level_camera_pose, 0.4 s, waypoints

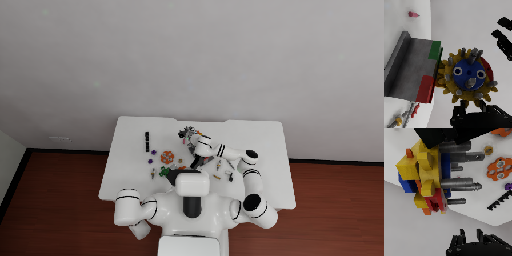R -70 1148 646, -33 71 62, -86 4 -51, 27. L 55 1190 532, 56 7 82, -11 -98 16, 35. Camera 1373, -1 87 50, 100 2 0
R482787411467571562414504449027 L514797383556507582489402516035

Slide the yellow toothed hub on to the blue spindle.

R483787411467571562414504449027 L514798383556507582490402516048
